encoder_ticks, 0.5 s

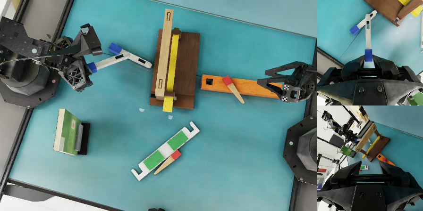R joints -59 -43 65 -107 -49 126, 118 -221 212, 10 89 -45, 71 -38 -59, 62. L joints 2 -35 61 16 49 -47, 48 265 112, 22 -26 -94, -76 -65 1, 24. Camera -206 -21 979, 23 6 -97, 26 -97 0
1380,1555,2785,828,1496,3484,62,2076,1647,2741,2229,2605,1512,24

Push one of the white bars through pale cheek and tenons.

1380,1555,2785,828,1496,3484,63,2069,1579,2752,2147,2546,1800,0
